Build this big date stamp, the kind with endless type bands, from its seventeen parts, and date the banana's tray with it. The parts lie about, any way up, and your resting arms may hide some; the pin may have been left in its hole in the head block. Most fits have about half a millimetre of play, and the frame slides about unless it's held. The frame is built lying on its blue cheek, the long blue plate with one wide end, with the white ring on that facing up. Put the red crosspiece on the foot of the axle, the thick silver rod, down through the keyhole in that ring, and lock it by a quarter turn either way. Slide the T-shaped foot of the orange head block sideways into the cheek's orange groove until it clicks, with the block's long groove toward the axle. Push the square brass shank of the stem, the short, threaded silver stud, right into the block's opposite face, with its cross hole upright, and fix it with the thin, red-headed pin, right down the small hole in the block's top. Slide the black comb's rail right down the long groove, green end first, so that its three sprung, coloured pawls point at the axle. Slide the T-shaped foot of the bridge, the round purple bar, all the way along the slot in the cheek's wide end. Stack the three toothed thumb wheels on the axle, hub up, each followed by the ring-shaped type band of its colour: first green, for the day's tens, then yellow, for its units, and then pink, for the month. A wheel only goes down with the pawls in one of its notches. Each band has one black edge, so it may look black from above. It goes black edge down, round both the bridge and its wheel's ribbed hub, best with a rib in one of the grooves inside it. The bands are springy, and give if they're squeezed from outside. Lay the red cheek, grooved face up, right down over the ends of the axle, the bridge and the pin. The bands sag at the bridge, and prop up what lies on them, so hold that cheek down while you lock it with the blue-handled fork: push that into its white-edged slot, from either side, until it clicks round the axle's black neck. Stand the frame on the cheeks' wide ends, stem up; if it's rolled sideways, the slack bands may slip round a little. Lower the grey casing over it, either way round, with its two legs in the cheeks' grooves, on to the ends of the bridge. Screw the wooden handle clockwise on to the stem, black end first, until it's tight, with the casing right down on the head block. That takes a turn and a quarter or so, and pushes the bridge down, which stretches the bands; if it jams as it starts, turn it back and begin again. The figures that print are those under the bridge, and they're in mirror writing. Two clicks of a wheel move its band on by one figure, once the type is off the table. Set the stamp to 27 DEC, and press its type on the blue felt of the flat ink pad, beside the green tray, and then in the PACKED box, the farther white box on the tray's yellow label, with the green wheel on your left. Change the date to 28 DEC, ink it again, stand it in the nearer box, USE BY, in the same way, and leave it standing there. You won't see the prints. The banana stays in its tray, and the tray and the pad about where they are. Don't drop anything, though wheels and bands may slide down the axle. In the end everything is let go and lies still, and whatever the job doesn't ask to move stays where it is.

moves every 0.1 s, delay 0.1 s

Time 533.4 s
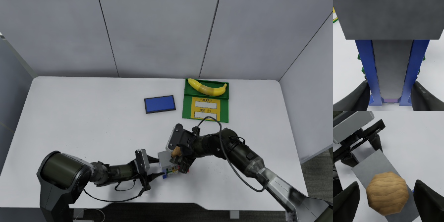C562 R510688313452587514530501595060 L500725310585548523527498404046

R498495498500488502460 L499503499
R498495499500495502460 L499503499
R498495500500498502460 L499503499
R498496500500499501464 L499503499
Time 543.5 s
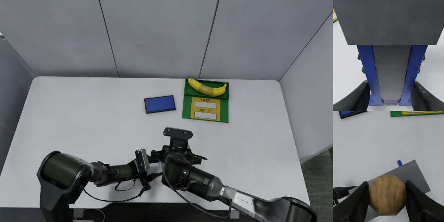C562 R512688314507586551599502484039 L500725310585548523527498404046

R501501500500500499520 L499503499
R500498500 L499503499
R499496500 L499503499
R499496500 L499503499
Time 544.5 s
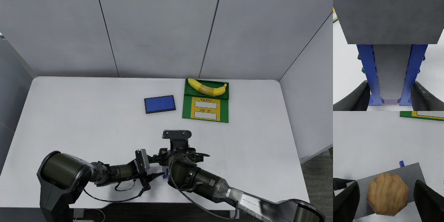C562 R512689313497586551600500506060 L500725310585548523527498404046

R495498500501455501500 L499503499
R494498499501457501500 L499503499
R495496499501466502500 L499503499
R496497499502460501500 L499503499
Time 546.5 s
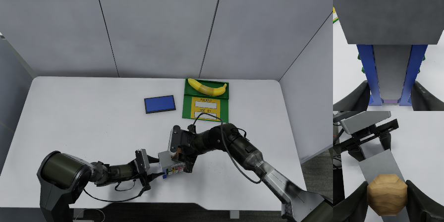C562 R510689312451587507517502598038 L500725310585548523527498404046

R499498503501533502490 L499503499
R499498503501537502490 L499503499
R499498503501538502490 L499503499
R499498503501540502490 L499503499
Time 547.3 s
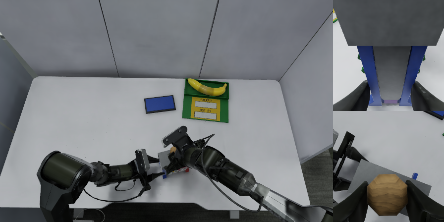C562 R511689313472587541584501555038 L500725310585548523527498404046

R502499504501540501490 L499503499
R502499503501539501490 L499503499
R503499503501540501490 L499503499
R503499503501533500490 L499503499
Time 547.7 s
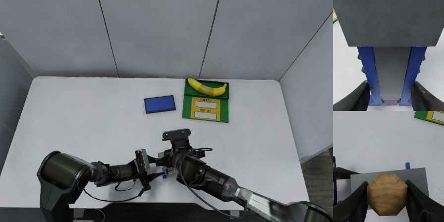C562 R512689313493587549599501512038 L500725310585548523527498404046

R503499502501526500490 L499503499
R502499502502514500490 L499503499
R502498501502507500490 L499503499
R501498502502502499490 L499503499
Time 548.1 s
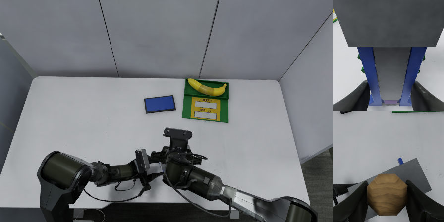C562 R512690313506587549599502485038 L500725310585548523527498404046

R500498502 L499503499
R500498502 L499503499
R500499502 L499503499
R500498502 L499503499
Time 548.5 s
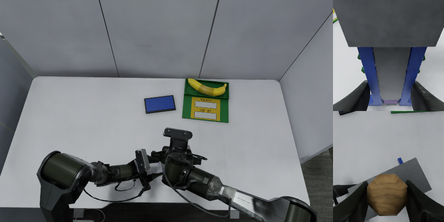C562 R512690313506587549599502484038 L500725310585548523527498404046

R500499501 L499503499
L499503499
L499503499
L499503499
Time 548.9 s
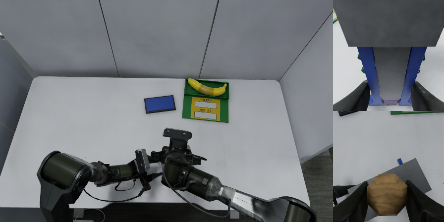C562 R512689313507586550599501484038 L500725310585548523527498404046

L499503499
R500499501500500500523 L499503499
R500499501500500500523 L499503499
R500499501500500500520 L499503499
L498503499
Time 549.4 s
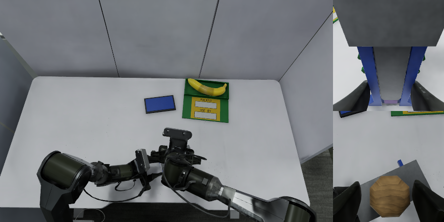C562 R512689314507586551599501485058 L500725310585548523527498404046

L499503499
L499503499
L499503499
R499501498500493500500 L499503499
R499501498500485500500 L499503499
R498501498500467500500 L499503499
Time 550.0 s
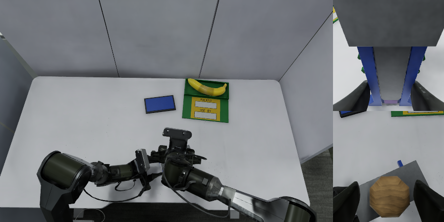C562 R512689314506586551599500487060 L500725310585548523527498404046

R496499499501453501500 L499503499
R495499499501443501500 L499503499
R494498499502455501500 L499503499
R494498498502456501500 L499503499
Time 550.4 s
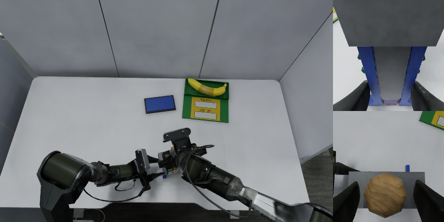C562 R512690314483587546594500535060 L500725310585548523527498404046

R495497499502465501500 L499503499
R497497499502459501500 L499503499
R497497498502468502500 L499503499
R497497498502462501500 L499503499
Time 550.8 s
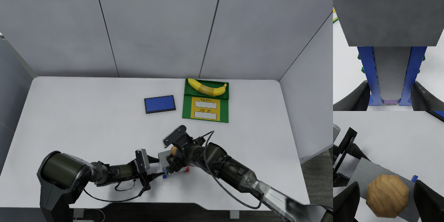C562 R511690313463587532567501574060 L500725310585548523527498404046

R497497498502471502500 L498503499
R498497498502465501500 L499503499
R497499497501462501500 L499503499
R498499497500468500500 L499503499
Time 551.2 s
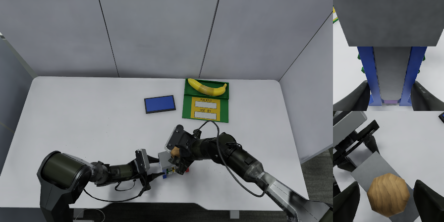C562 R510689313454587519540501592060 L500725310585548523527498404046

R498499497500477501500 L499503499
R498499498499489501460 L499503499
R499500500500496501460 L499503499
R499500500500499501460 L499503499
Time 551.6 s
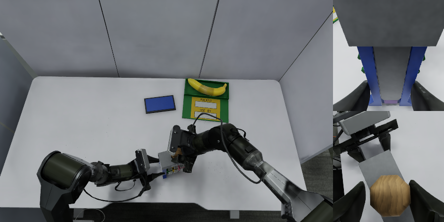C562 R509689312451587507516501599042 L500725310585548523527498404046

R499500500499500501463 L499503499
R499500500499500501463 L499503499
R499500500499500501463 L498503499
R499500500500506501490 L499503499
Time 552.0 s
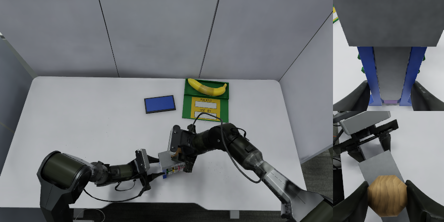C562 R509689312450587507516501599038 L500725310585548523527498404046

R499500500500511501490 L499503499
R499500502500524502490 L498503499
R499499503500533502490 L499503499
R499499503500538502490 L499503499
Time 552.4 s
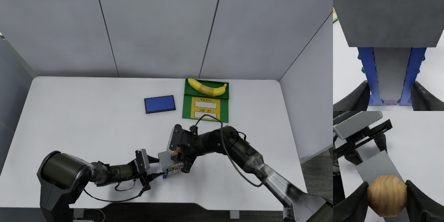C562 R510689312451586514530502595038 L500725310585548523527498404046

R499499502500538502490 L499503499
R499500502501540502490 L499503499
R500500502501542502490 L498503499
R500500502500544502490 L499503499
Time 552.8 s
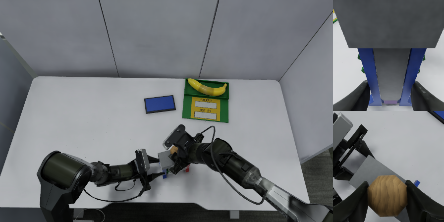C562 R510689313463587533568501574038 L500725310585548523527498404046

R501500502500545502490 L499503499
R501500502500542502490 L499503499
R502500502500540501490 L499503499
R502501502500540501490 L499503499
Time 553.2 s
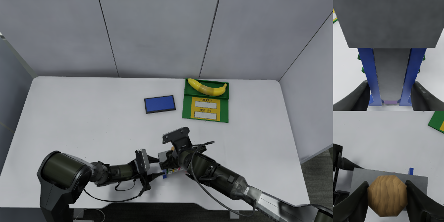C562 R511689314482587547594501534038 L500725310585548523527498404046

R503501501501541501490 L498503499
R503501501501535501490 L498503499
R502501500501527501490 L499503499
R502501500501516500490 L499504499
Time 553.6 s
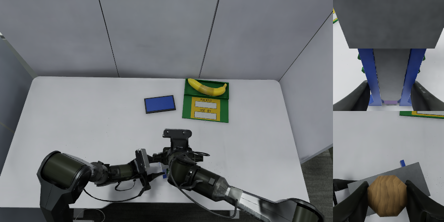C562 R512689314502586550600501494038 L500725310585547523528498404046

R501500500501508500490 L499504499
R499500500501503500490 L499503499
L499503499
L498504499
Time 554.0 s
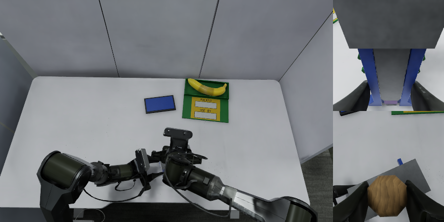C562 R513689314506586550599502485038 L500725310585547523528497404046

L498504499
L499503499
L499503499
L499504499
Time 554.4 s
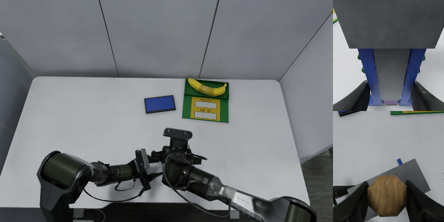C562 R513689314507586550599501485038 L500725310585547523528497404046

L499504499
L499503499
R500500500500500500523 L499503499
R500500500500500500523 L499504499
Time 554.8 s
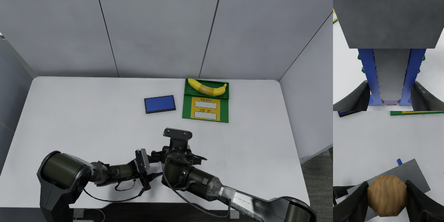C562 R513689314507586551599501484039 L500725310585547523528497404046

R500500500500500500520 L499504499
L499503499
R501498501 L499504499
L499504498
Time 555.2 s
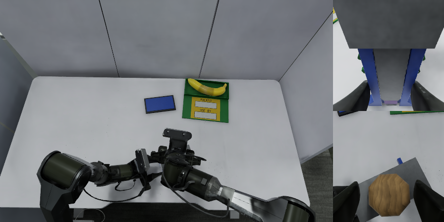C562 R512690313507586550599501484060 L500725310585547523528497404046

L498503499
R501499501501492500500 L499504499
R500499500500484500500 L499504499
R498499499501467500500 L499503499
R497499500501454500500 L499504499
R496500499501444500500 L498504499
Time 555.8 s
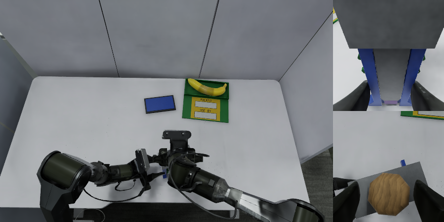C562 R512690313497586551600500506060 L500725310585547523528497404046

R496499499501455500500 L499503499
R496499498501457500500 L499503499
R497498498502466501500 L498504499
R498499498502460500500 L499504499
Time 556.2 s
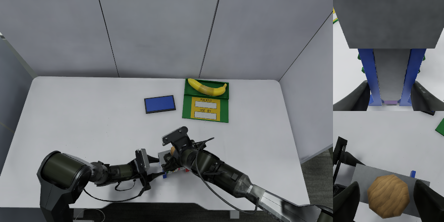C562 R511690314472587541583500555060 L500725310585547523528497404046

R497498498501469501500 L499504499
R498499498501462501500 L499503499
R498498498501471502500 L498504499
R498498497501465501500 L498504499
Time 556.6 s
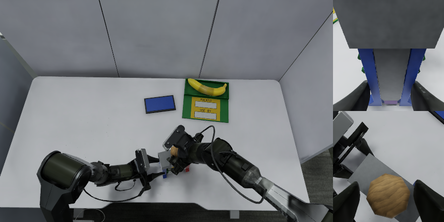C562 R510690313458587528556500583060 L500725310585547523528497404046

R497500496500462500500 L499503499
R498501496500468500500 L499504499
R499501496499477501500 L498504499
R499500497498489501460 L498504499
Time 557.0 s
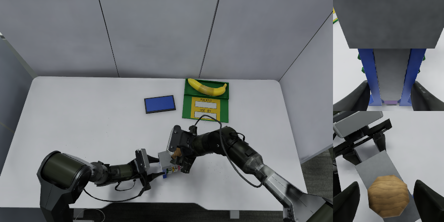C562 R509690312451586511521500598060 L500725310585547523528497404046

R499500499498496501460 L499503499
R499500499499499501460 L499503499
R499500499499500501463 L498504499
R499500499498500501463 L498504499
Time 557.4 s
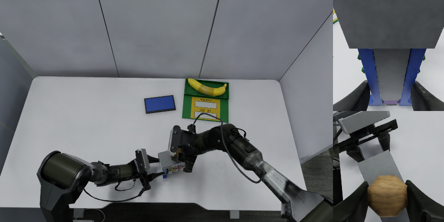C562 R509690312450586508515500599038 L500725310585547523527498404046

R499500499498500501463 L498504499
R499500499499504501490 L499503499
R499500499499507501490 L498504499
R499501499499515501490 L498504499
